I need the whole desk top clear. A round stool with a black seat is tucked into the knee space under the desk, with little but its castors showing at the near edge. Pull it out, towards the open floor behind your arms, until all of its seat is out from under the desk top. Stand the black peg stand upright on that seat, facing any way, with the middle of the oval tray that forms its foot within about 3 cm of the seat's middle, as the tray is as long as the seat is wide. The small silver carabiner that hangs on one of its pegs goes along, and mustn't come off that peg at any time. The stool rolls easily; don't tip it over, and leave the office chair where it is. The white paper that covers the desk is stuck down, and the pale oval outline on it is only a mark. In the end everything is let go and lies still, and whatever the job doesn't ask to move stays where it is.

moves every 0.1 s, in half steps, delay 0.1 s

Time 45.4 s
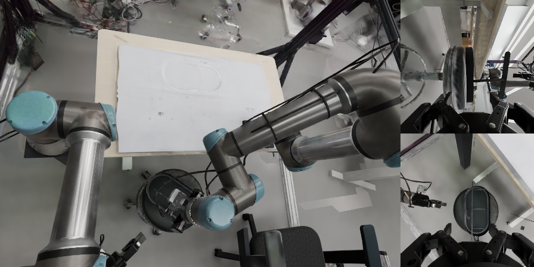C563 R553694246500600500554501584088 L529751221571500570500400500087

hold
hold
hold
hold
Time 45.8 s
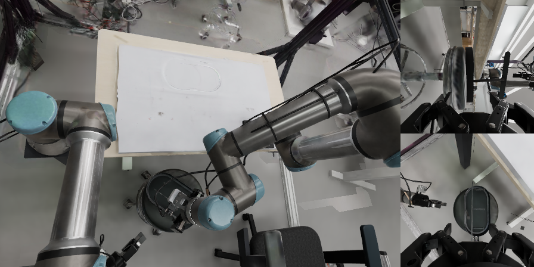C563 R553694246500600500554500584087 L529751221571500570500400500087

hold
hold
hold
hold
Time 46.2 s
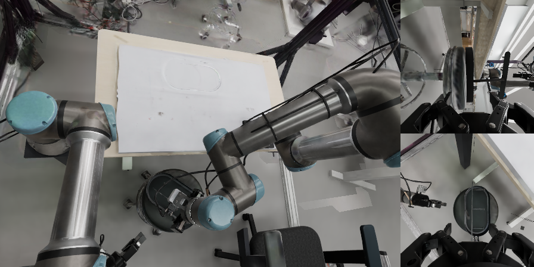C563 R553694246500600500554500584087 L529751221571500570500400500087

done
